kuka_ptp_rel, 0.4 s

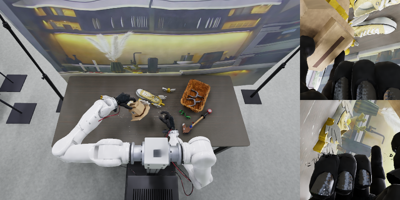R joints -114 -77 68 -88 -24 -29 -34, 354 -65 137, 38 84 38, -93 35 14, 23, tips 4 -140 201, 6 -166 193, 2 -128 109, 15 -127 98, 24 -125 89. L joints 83 -21 -66 -115 18 -17 -17, 391 157 240, -30 -63 -72, 94 -34 -10, 42, tips -22 134 194, -13 180 191, -18 123 105, -6 123 92, 0 126 80. Camera -151 42 1347, 47 -2 -88, 0 -100 2

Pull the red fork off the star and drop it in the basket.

R: PTP_REL {A1 -0.45, A2 0.41, A3 0.12, A4 1.10, A5 5.80, A6 -7.70, A7 0.75}
R: GRIP(25.0)
L: PTP_REL {A1 -1.07, A2 -10.71, A3 4.69, A4 2.60, A5 -0.48, A6 3.05, A7 0.01}
L: GRIP(0.0)
